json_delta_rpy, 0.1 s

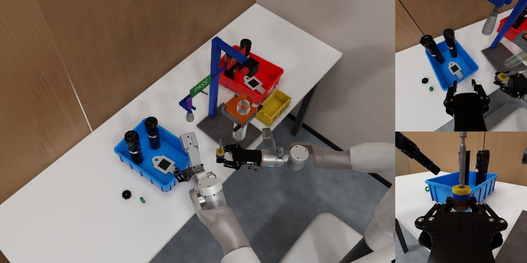R 535 102 79, 76 65 -1, 65 -76 0, 30. L 573 228 119, 67 -28 -69, -40 -92 -1, 47. Camera 168 610 1183, 37 -40 -84, -73 -68 0

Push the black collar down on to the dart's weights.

{"right": {"grip": 0.00}, "left": {"position": {"x": 7.9, "y": 13.9, "z": -1.8}, "rotation": {"roll": 0.0, "pitch": -0.1, "yaw": 2.1}, "grip": 0.67}}
